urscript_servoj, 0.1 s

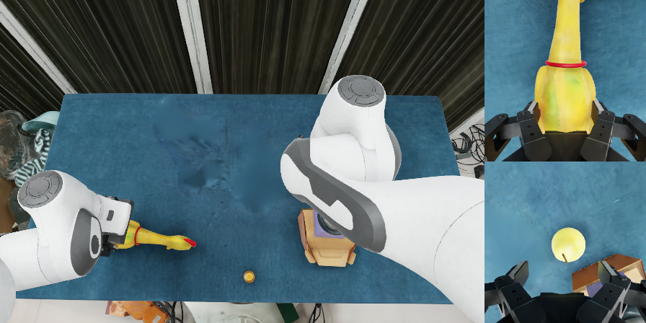R joints 12 7 -1 -133 0 139 -6, 510 -151 151, 0 0 -100, -47 -88 0, 85. L joints 1 -2 13 -162 0 158 63, 350 337 70, -3 -2 -100, -100 6 3, 60. Camera 215 13 890, 38 2 -92, 4 -100 0
servoj([0.2050, 0.1187, -0.0157, -2.3162, -0.0001, 2.4325, -0.1070]) # right
rq_move(0) # right
servoj([0.0210, -0.0341, 0.2283, -2.8232, -0.0029, 2.7525, 1.1002]) # left
rq_move(76) # left

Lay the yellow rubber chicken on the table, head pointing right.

servoj([0.2066, 0.1207, -0.0157, -2.3154, -0.0004, 2.4357, -0.1065]) # right
rq_move(1) # right
servoj([0.0117, -0.0118, 0.2193, -2.8783, 0.0089, 2.8668, 1.0174]) # left
rq_move(196) # left
